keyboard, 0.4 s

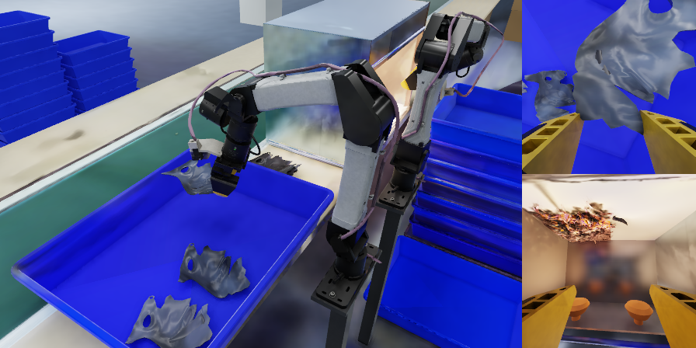R 472 456 1205, -68 55 48, -56 4 -83, 94. L -90 546 762, -29 96 5, 16 0 99, 69. Camera 686, 0 56 83, 100 1 0

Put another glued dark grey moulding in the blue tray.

L> a70 f41 s77 k2 q9 x10
